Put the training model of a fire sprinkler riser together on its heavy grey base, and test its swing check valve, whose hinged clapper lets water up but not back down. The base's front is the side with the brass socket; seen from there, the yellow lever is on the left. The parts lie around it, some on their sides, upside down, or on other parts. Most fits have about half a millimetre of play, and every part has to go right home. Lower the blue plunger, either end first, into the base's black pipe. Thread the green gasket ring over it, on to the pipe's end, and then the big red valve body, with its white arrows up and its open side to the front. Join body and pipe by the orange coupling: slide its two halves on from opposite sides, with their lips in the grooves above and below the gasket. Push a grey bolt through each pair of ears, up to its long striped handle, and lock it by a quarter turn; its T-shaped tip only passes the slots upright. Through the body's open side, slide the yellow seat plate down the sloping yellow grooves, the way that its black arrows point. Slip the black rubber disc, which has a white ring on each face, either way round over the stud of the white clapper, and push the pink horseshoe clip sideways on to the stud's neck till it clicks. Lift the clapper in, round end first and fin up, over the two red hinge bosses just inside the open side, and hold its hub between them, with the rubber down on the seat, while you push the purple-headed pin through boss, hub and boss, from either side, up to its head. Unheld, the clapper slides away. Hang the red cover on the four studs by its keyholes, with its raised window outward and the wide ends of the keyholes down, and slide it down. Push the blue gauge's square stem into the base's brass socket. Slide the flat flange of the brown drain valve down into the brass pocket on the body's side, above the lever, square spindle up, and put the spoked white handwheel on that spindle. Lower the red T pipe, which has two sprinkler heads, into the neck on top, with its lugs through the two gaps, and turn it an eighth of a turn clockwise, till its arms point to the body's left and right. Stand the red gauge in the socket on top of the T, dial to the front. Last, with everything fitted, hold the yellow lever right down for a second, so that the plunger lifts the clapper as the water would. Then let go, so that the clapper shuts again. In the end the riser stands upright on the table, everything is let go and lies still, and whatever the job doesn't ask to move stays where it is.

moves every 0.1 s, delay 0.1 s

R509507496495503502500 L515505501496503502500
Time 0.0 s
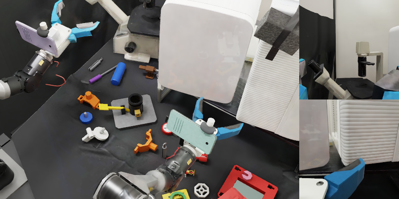C551 R558722419564497576576498435136 L444685499554466577582499442135

R518514492490506504500 L529510501491507503500
R522516491488507505500 L536511501489509504500
R522513489489507506500 L540513498488510504500
R521511487489507507500 L542516496487510505500
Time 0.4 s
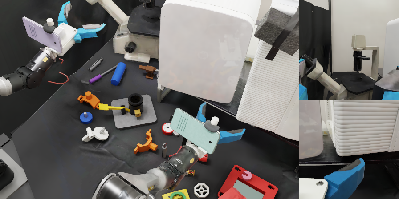C551 R562730417568510573574494433136 L451689500560476577579497438135

R517509488490506507500 L538515495488509505500
R512511488490504508500 L537519493487508506500
R508514488489503510500 L537521492486507506500
R505511490491502509500 L532519492487506505500
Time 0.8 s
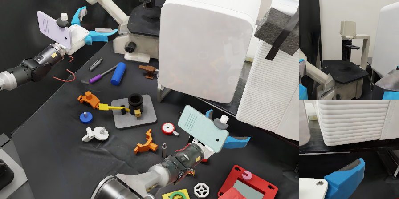C551 R566736413569527567571492430136 L462696499567492573573493432135

R499513491491501511500 L530523491486505506485
R494514492490499512500 L529526490484505507485
R493511494492499511500 L524522491487504506493
R487512495492496512500 L521527489486503507487
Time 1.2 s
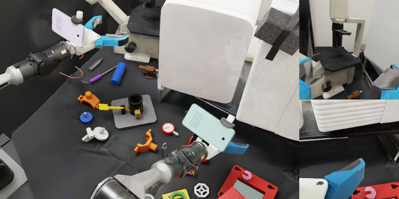C551 R565744410563546562572494431136 L473706496572512569570489429121

R481513497492494514500 L520531489485501508488
R483509498495495511500 L516524490487500506495
R476510500495493513500 L511528490486498508487
R470512501495491515500 L508532490485497510487
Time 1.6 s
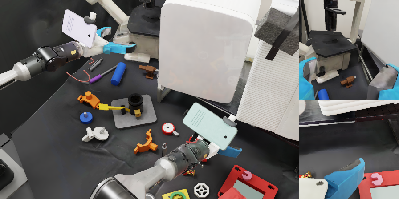C551 R558750409552560561576500435136 L477716493570529566571485431102

R477507502496492511500 L506524492489497508494
R472508503497491512500 L502527491489495508486
R466510504497489513500 L499530492488493509486
R471508503497490511500 L498523493490494507494
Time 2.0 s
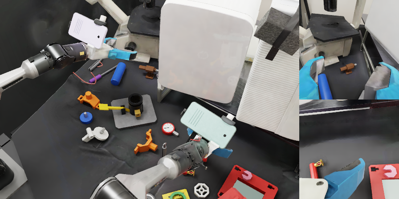C551 R550752410539567563581507442136 L478725491563543564576484436086

R466507505498488512500 L494525493489493508486
R463506505499487513500 L491527493489491509486
R468503505500489511500 L492521494491491507493
R464500505501487511500 L488523493491489508485
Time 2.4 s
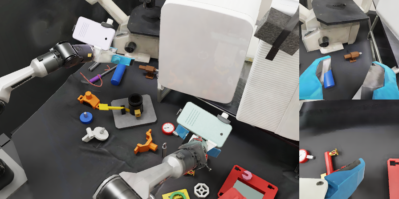C551 R539755412521573565587517453136 L475735490552557563582486445070

R461498506502485512500 L484525494491487509485
R467497506502488510500 L486520495493489507493
R463494506504486510500 L482523495494487507500
R460490506506484511500 L480525495494485508500
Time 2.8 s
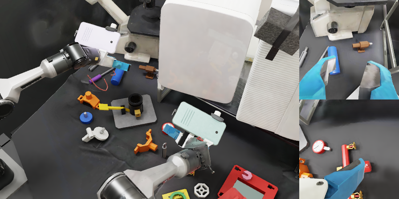C551 R529756414504573568590527466136 L471743488538567564590490457055

R468490506505487509500 L484519496495488507500
R468488505506487508500 L483523497496489507500
R471486505507489507500 L483524499497490506500
R473486505507489507500 L484524500497491505500
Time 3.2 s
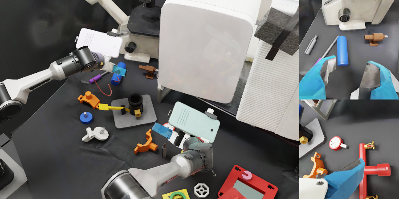C551 R519754415488569572591536480136 L465751488524573564595496470055

R476488504506491506500 L486522499497492505500
R478488502506492506500 L490514498498495503500
R482488502506492505500 L494506498499497502500
R483489501505493505500 L497501498
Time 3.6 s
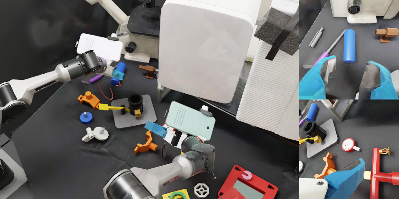C551 R512750417478563575591541492136 L461758488516576563597499477055

R484490501504494505500 L498499498
R486490501504495505500 L498499498
R487490501504495504500 L498499498
R488490501505496504500 L499499498
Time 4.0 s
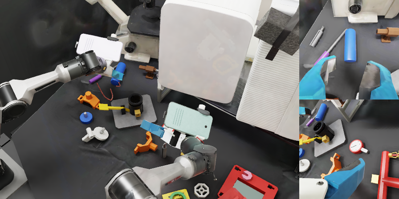C551 R509749417473560575590543498136 L461758488515576563597500477055

R488490501505496504500
R490492501503497504500
R492495499502497504500
R493496499501498503500
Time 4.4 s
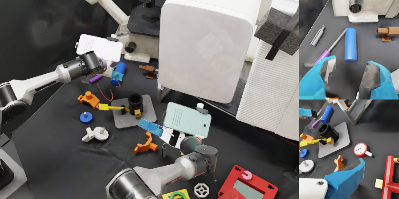C551 R507747418470557577590544503136 L461758488515576564597500478055

R494496499501499503500
R495495500501499503500
R495495500501499503500
R496496499
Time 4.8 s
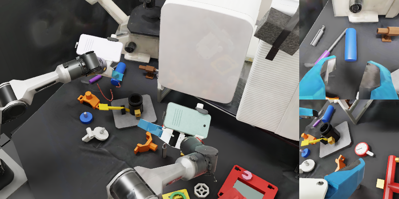C551 R507747418469556577589545504136 L461758488514576564597500478055

R498497500
hold
hold
hold
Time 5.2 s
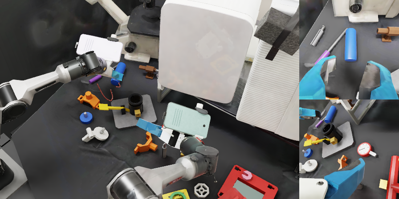C551 R506746418467555577588547504136 L461758488514576564597500478055

hold
L501507505
L503515509
L504521513
L505527515
L504529516500501500500
L502527516
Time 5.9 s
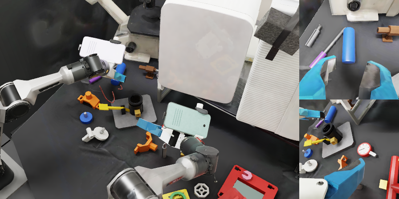C551 R506746418467555577588547504136 L463763490515576564597500477055

L501519513
L501517511
L501516510
L501516510
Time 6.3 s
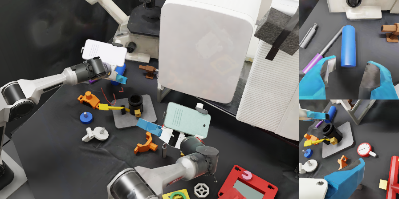C551 R506746418467555577588547504136 L464769493515575564597500477055

L500515509
L500513508
L500512508
L500512508
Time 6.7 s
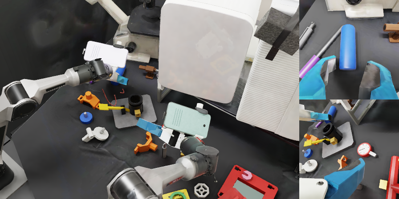C551 R506746418467555577588547504136 L464773495515576564597500477055

L500512508
L500510507
L499507505
L499505504
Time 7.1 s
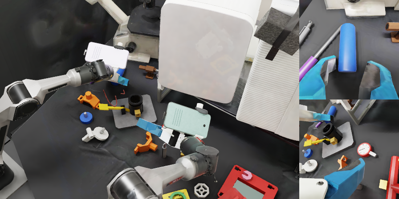C551 R506746418467555577588547504136 L465775496515576564597500477055

L498504504
L498504503
L498505503
L499504503
